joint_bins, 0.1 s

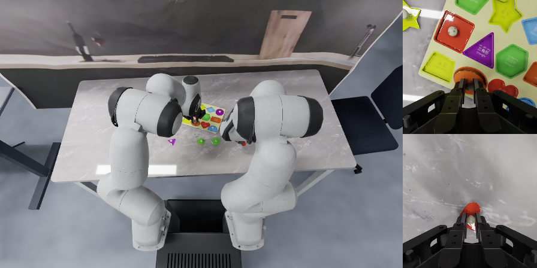R joints 1 8 -4 -159 2 166 80, 380 -243 26, 0 0 -100, -77 63 0, 12. L joints -30 25 7 -126 -7 150 -68, 511 17 35, -1 -1 -100, 12 -99 0, 12. Camera -198 -43 1121, 49 2 -87, -1 -100 -2

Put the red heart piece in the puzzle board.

128 128 128 128 128 128 128 0 128 128 128 128 128 128 128 0
